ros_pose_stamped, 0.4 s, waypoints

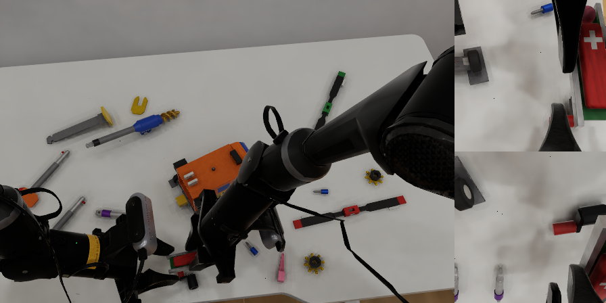R 212 50 82, -15 49 -86, -99 -11 12, 27. L 205 99 73, 0 -72 -69, -99 -12 12, 44. Camera 19 24 718, 51 -6 -86, -11 -99 0
right_pose: {position: {x: 0.2120, y: 0.0504, z: 0.0816}, orientation: {x: -0.708, y: 0.655, z: 0.230, w: 0.131}}
right_gripper: {position: 0.0272}
left_pose: {position: {x: 0.2049, y: 0.0989, z: 0.0734}, orientation: {x: 0.704, y: -0.592, z: 0.252, w: 0.301}}
left_gripper: {position: 0.0436}

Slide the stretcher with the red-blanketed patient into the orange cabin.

right_pose: {position: {x: 0.2119, y: 0.0504, z: 0.0817}, orientation: {x: -0.708, y: 0.655, z: 0.230, w: 0.131}}
right_gripper: {position: 0.0159}
left_pose: {position: {x: 0.2049, y: 0.0991, z: 0.0731}, orientation: {x: 0.704, y: -0.592, z: 0.252, w: 0.301}}
left_gripper: {position: 0.0165}
